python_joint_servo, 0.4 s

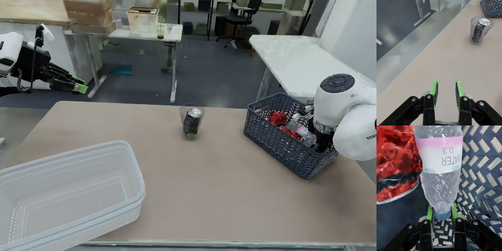R joints 0 -7 -5 -152 -57 149 16, 453 -503 33, 23 -44 -87, 45 -75 49, 31. L joints -60 -51 63 -151 -2 154 68, 502 336 220, 42 -68 -60, -85 -52 0, 34. Camera -88 35 552, 78 -5 -62, -2 -100 6
right.servo_j([-0.004, -0.125, -0.088, -2.656, -0.991, 2.603, 0.276])
right.gripper.move(0.031)
left.servo_j([-1.042, -0.882, 1.099, -2.628, -0.041, 2.695, 1.185])
left.gripper.move(0.034)

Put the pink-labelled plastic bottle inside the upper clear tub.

right.servo_j([0.025, -0.234, -0.080, -2.670, -0.878, 2.523, 0.172])
right.gripper.move(0.000)
